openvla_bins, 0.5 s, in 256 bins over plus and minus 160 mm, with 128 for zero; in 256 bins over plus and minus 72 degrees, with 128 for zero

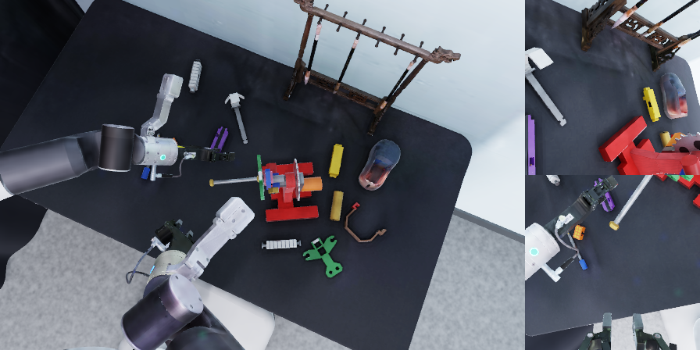R -148 105 717, -9 -25 96, 64 73 25, 21. L -97 -49 916, 71 0 70, 69 21 -70, 50. Camera 1029, 0 -24 -97

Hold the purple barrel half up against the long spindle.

128 128 128 128 128 128 77 102 115 181 133 71 138 189
